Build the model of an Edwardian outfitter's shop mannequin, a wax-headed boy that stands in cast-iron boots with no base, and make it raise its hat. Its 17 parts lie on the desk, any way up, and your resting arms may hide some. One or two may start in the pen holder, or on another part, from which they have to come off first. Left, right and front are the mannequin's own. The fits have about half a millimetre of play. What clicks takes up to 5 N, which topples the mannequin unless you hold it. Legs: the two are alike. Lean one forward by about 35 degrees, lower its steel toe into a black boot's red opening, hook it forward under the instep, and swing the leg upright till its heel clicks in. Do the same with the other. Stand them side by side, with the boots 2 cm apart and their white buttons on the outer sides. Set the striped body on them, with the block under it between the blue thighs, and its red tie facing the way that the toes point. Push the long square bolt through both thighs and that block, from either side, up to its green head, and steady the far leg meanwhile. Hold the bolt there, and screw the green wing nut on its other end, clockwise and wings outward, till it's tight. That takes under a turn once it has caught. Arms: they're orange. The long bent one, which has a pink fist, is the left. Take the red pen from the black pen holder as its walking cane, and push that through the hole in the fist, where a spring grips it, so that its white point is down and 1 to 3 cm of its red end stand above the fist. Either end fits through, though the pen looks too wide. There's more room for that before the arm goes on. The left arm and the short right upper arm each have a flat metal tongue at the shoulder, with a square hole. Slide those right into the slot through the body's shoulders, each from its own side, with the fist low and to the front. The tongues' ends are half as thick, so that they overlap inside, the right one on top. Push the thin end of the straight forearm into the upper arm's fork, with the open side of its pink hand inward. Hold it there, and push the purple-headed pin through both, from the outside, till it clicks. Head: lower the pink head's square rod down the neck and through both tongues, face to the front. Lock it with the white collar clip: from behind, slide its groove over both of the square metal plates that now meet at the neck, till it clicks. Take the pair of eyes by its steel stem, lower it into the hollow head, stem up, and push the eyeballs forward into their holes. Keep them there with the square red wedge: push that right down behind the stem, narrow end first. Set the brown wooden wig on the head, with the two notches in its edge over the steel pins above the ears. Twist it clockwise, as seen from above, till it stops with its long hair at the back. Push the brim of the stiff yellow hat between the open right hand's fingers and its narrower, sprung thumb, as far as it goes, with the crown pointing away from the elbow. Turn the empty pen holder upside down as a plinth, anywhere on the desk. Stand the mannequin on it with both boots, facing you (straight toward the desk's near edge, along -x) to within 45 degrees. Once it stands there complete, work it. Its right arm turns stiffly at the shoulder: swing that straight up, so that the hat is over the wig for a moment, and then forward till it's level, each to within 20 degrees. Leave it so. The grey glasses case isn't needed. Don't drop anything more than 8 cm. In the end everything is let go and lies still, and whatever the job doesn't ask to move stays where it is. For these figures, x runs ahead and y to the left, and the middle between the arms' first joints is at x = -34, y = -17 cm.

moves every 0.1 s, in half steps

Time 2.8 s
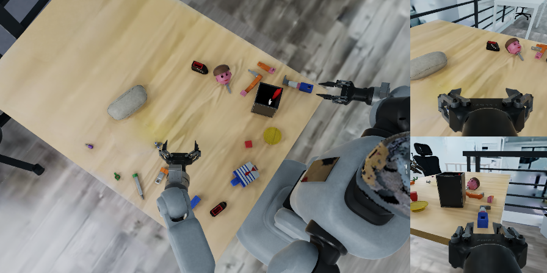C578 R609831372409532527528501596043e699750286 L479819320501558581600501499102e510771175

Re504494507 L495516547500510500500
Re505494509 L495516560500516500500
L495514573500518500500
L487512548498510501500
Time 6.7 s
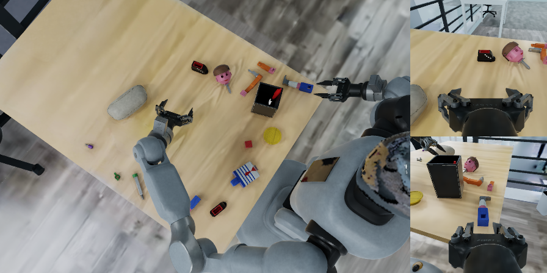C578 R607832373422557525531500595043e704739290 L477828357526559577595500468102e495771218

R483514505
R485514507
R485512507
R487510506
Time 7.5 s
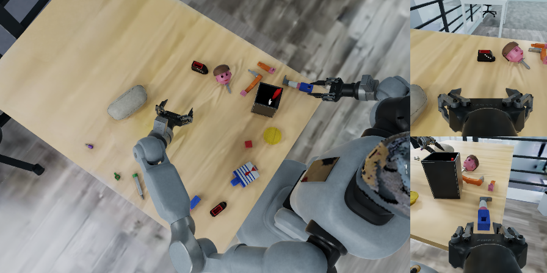C578 R602836374422557525531500595043e703744293 L477828357526559577595500468102e495771218

R493508504
R497506503
hold
hold
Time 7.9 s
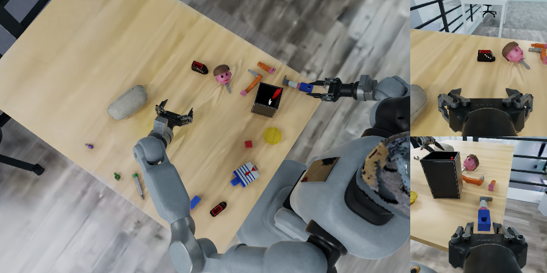C578 R601837374422557525531500595043e703745293 L477828357526559577595500468102e495771218

hold
hold
R500500500500500500460
R500500500500500500460
R500500500500500500469
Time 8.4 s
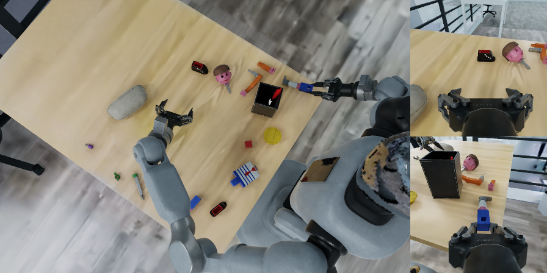C578 R601837374422557525531500595028e703745293 L477828357526559577595500468102e495771218

R500500500500500500473
R500500500500500500473
R500500500500500500473
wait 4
R500482500
R500464500
R486444508506490500490
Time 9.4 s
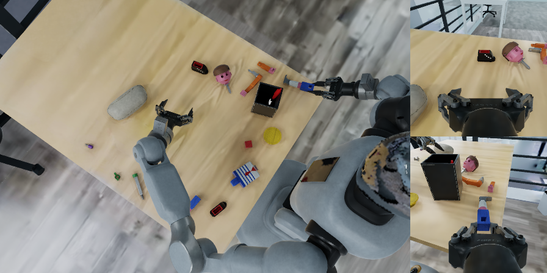C578 R601833374422558525530500595028e704743294 L477828357526559577595500468102e495771218

R474434516512480498490
R462444526520472498490
R459458529527470498490
R459466529529472500490
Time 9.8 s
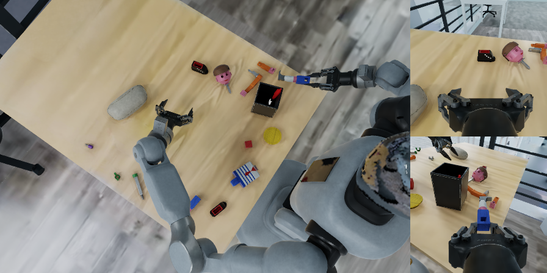C578 R594824379419556518512485598028e705742302 L477828357526559577595500468102e495771218

R461468529529472500490
R462472526529474500490
R464472526532476501490
R468472524532478503490
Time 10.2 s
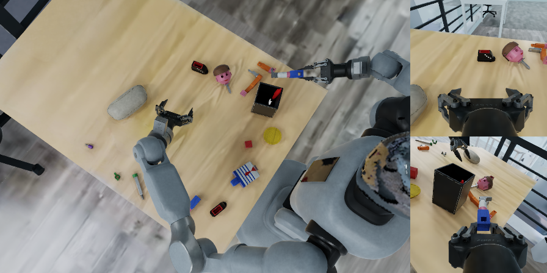C578 R587819383416553514493464593028e705744311 L477828357526559577595500468102e495771218

R468474524532478503490
R470476524534480502490
R467476522535480504490
R468478518533480505490
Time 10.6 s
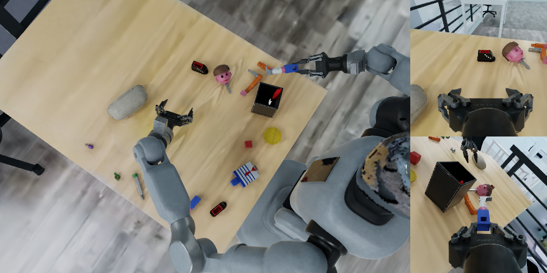C578 R581814388413548514481442579028e704747316 L477828357526559577595500468102e495771218

R467478516533482507490
R469480514535482506490
R468482512535482506490
R468480512533484507490
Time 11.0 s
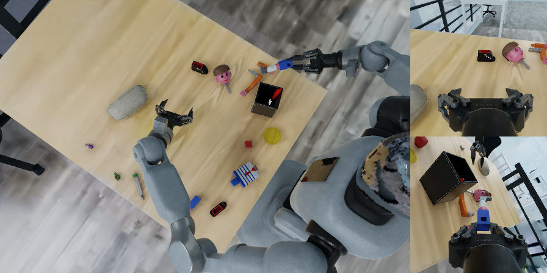C578 R575811391410542514473423558028e701752318 L477828357526559577595500468102e495771218

R468482512534484509490
R467482510534486510490
R469484509532486509490
R469484507532486509490e491510526
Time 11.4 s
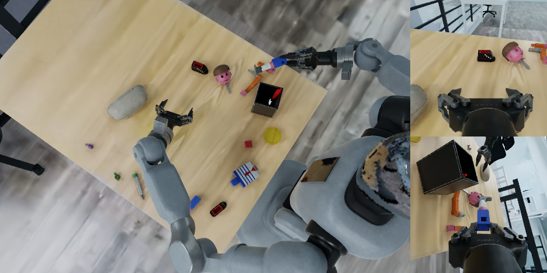C578 R568807393406533513473410533028e698758319 L477828357526559577595500468102e495771218

R467484510534486510490e494498535
R470490503534484509490
R470490505532484509490
R469486507533486511490e491500538
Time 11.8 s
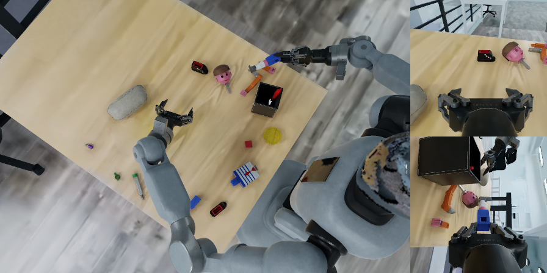C578 R562805394403524510477403506028e695761325 L477828357526559577595500468102e495771218

R471488507534488510490e497484551
R471496500534486509490
R471494500532486509490
R482494503519492507490e497480545
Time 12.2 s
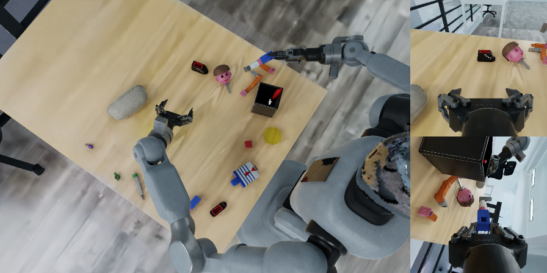C578 R556803395401515505484403481028e693760332 L477828357526559577595500468102e495771218

R485494505516492506490e500470550
R484500496522490504490
R484496501521492506490
R488494502510496505490e494494523
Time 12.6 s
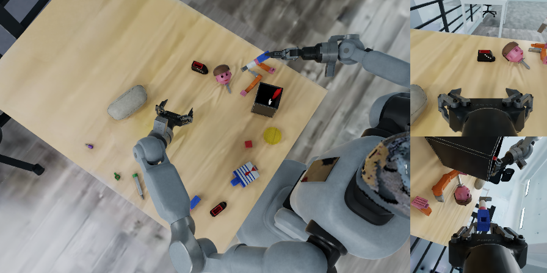C578 R553802395401511502489406467028e692758339 L477828357526559577595500468102e495771218

R490496503509496503490e494492523
R489498499513494502490
R488496502514494504490
R486492502514494506490
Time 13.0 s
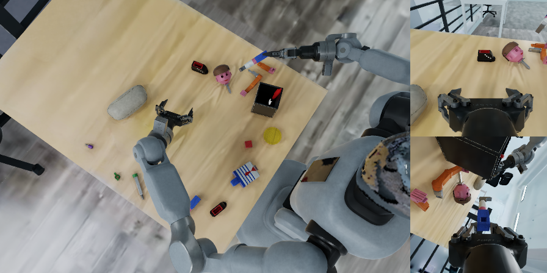C578 R551802395400509499493409458028e691758343 L477828357526559577595500468102e495771218

R488496502512494505490
R494498502507498502490
R499498502
hold
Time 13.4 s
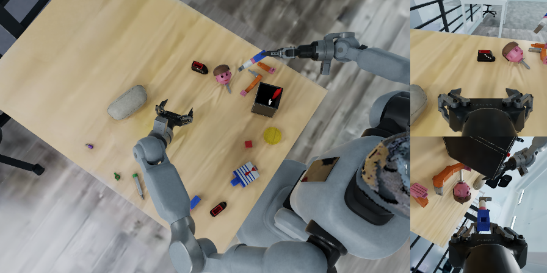C578 R550802395400508497494411454028e689759345 L477828357526559577595500468102e495771218

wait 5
R487496500514494504490
R475494499530486508490
R470494503534484509490
R470494505534486509490
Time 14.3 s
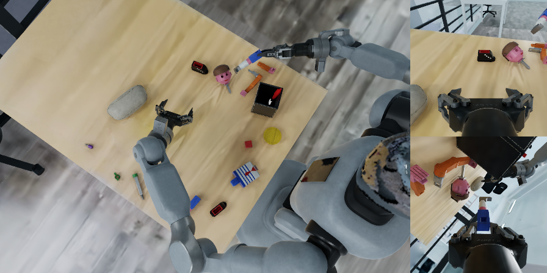C578 R545800394401504490504422437028e685761349 L477828357526559577595500468102e495771218

R471496502534486509490
R471498500534486509490
R471498502536484508490
R471496502536484508490
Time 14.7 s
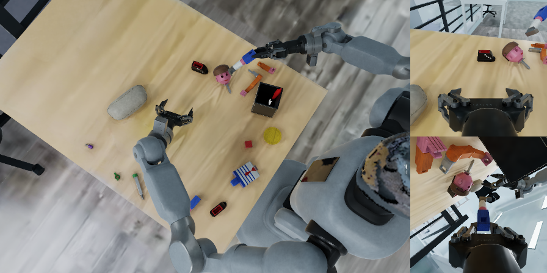C578 R540799393402501479516442420028e678764355 L477828357526559577595500468102e495771218

R470496505533486507490
R469496501533486507490
R469496501535484506490
R470496503535484506490
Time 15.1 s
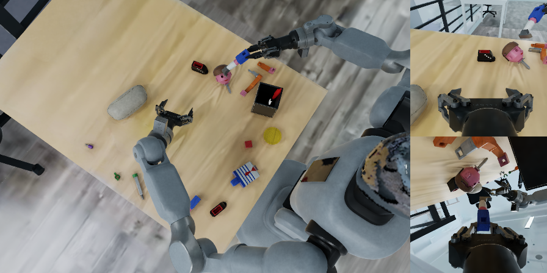C578 R533799392405504469528465411028e671766360 L477828357526559577595500468102e495771218

R472496504535486506490
R471496502535486504490
R471496500534484502490
R469494501537484504490
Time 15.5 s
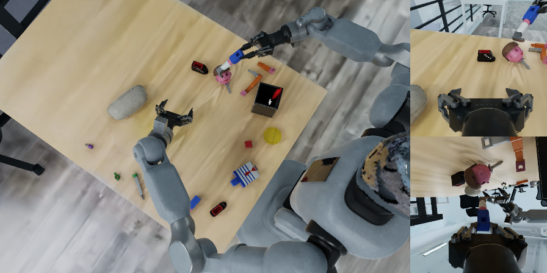C578 R528798392409510460539490409028e664767365 L477828357526559577595500468102e495771218

R470494503537484504490
R469496501534484502490
R469494501535486500490
R468494499535486500490
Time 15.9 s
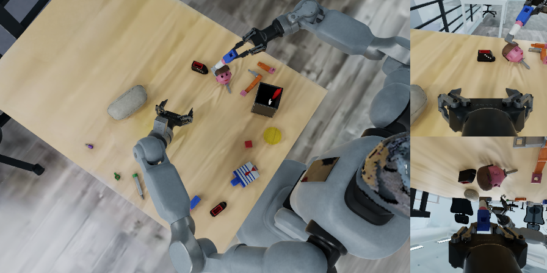C578 R522799391414521454549514414028e657766370 L477828357526559577595500468102e495771218

R468492499535484500490
R466492500535484500490
R466492500537486497490
R466494498537486497490e477468534
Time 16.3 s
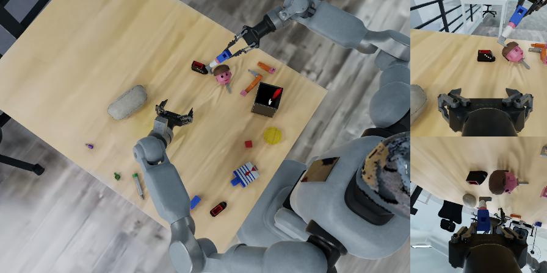C578 R516798391420535452559534427028e651764375 L477828357526559577595500468102e495771218

R465490496537486497490e478460538
R470494499538486493490
R468492497536486493490
R465490496536488493490
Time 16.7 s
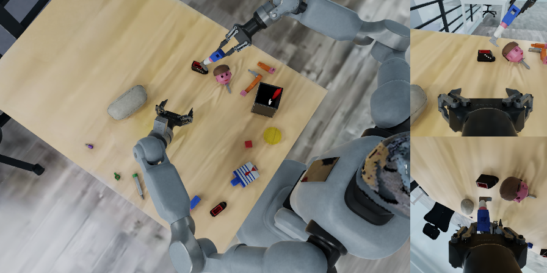C578 R509798391426552457567549444028e646757382 L477828357526559577595500468102e495771218

R463492494535488492490e476430545
R463490494535488492490e479386561
R473498502536490487490
R480502502532492488490
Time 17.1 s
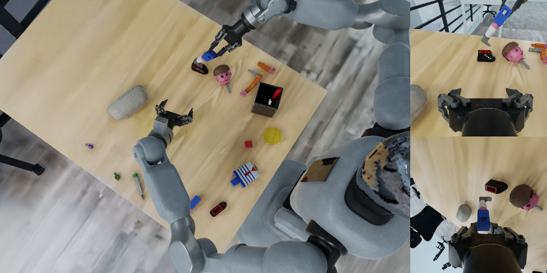C578 R502797390433566466574556462028e641740390 L477828357526559577595500468102e495771218

R483500499524494491490e473412529
R495506504515498493490
R499510504506498498490
R501516504
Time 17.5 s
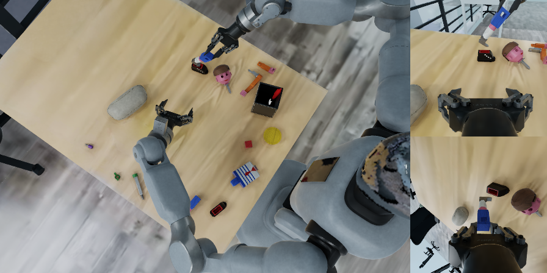C578 R501799389436570470577556469028e637731394 L477828357526559577595500468102e495771218

R498516507502502499490e493480504
R497514505e491476505
R499512504504500499490
R499506502
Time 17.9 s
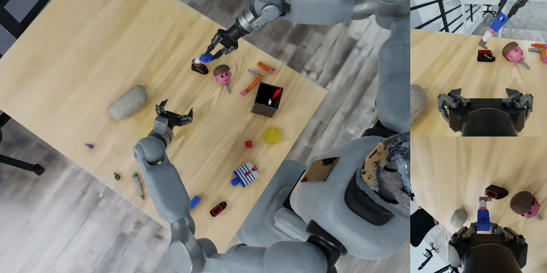C578 R500801389436571471577557470028e636728394 L477828357526559577595500468102e495771218

hold
R499500504
R499500504
hold
R499500504
R499500504
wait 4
R501506502
R501510502
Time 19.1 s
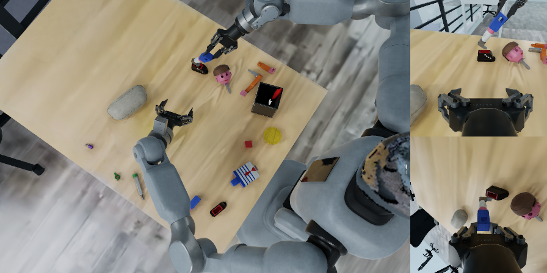C578 R500802390436571471576557470028e636728394 L477828357526559577595500468102e495771218

R502512501
R504514499e495480504
R504514501501502498490e493474504
R505514503
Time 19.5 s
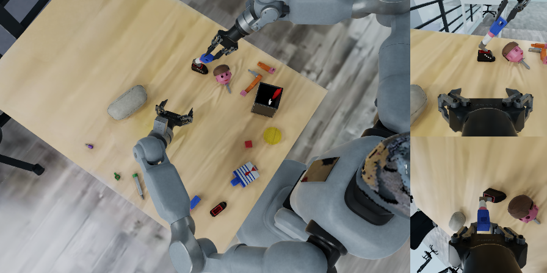C578 R501805391436572472577556469028e635726395 L477828357526559577595500468102e495771218

hold
R499500496
hold
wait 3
R501510498
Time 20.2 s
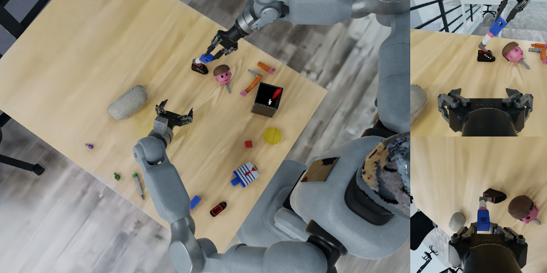C578 R500805391436572473577556469028e635725395 L477828357526559577595500468102e495771218

R501520498
R505526496
R511528497e494486502
R509518495496498495490e487476504
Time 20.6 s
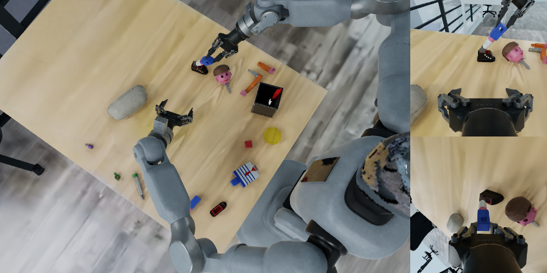C578 R501809390437572472577556469028e633725395 L477828357526559577595500468102e495771218

R506504498497498489490
R493494504495500483490
R484492509492500480490
R478494511491500478490e428474505
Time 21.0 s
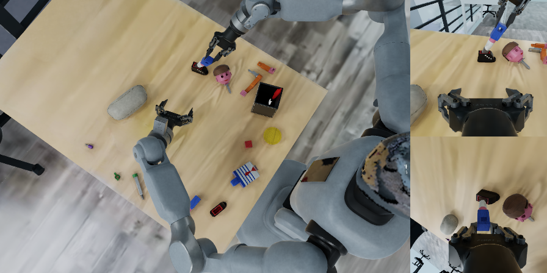C578 R500808390447578467584543467028e625722396 L477828357526559577595500468102e495771218

R477494513491502476490e423470502
R477496515492500475490
R476496518493500477490
R476498518493502477490
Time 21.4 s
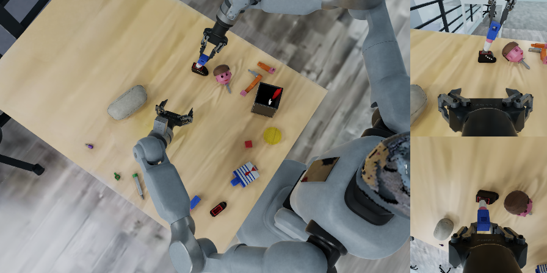C578 R496808391461584461590526465028e609718395 L477828357526559577595500468102e495771218

R476498518493502477490
R478500517494502479490
R480502516495502483490
R484502515495502485490
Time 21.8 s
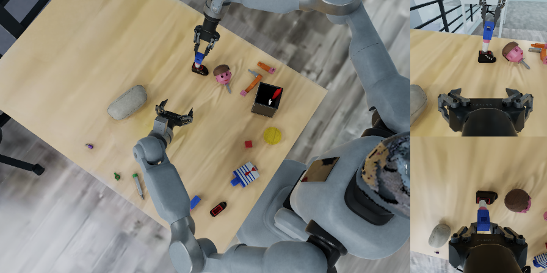C578 R493808393474586457593510464028e594719391 L477828357526559577595500468102e495771218

R491502511498502492490
R491502511498502494490
R492504509495502491490e452498479
R488504508494502487490e437502471
